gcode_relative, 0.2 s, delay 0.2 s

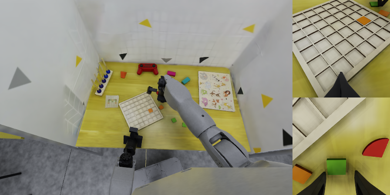R 538 -186 17, 1 -2 -100, 86 -50 2, 40. L 389 38 23, 74 -43 -51, -50 -86 -1, 0. Base. Head -17 64. Camera 178 37 886, 42 -13 -90, -31 -95 -1

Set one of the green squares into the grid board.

T1 G91 G1 X-0.4 Y0.7 Z-0.2 A0.0 B0.0 C0.0 S42.0
